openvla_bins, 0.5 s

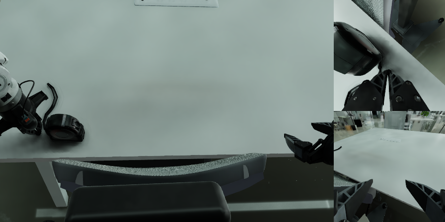R 326 55 833, -42 -31 85, 89 -33 31, 80. L -344 51 917, 12 54 83, -70 64 -31, 0. Camera 856, 8 -51 -85

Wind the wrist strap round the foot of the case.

128 128 128 128 128 128 255 134 114 138 125 141 157 0
